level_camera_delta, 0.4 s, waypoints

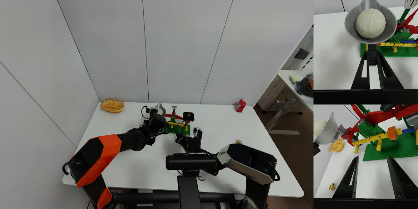R 119 659 429, -32 21 92, 73 67 10, 43. L -6 598 460, 15 49 86, 98 -1 -17, 13. Camera 773, 0 71 70, 100 1 0

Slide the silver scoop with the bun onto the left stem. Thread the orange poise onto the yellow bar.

R476490480528482440502 L500500502500500500487
